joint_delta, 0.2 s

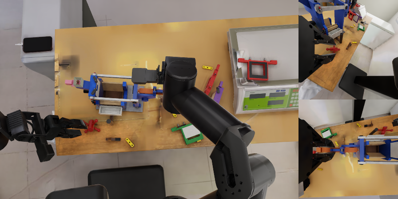R joints 24 -143 -25 -111 -65 38 54, 434 -271 159, 0 0 -100, 99 -13 0, 20. L joints -98 72 -108 -128 8 -12 -48, 324 79 78, 0 -61 -79, -50 69 -53, 37. Camera 206 -187 1113, 21 -1 -98, -6 -100 0

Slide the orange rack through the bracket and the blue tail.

R503495494502494501497480 L500500500500500500500501
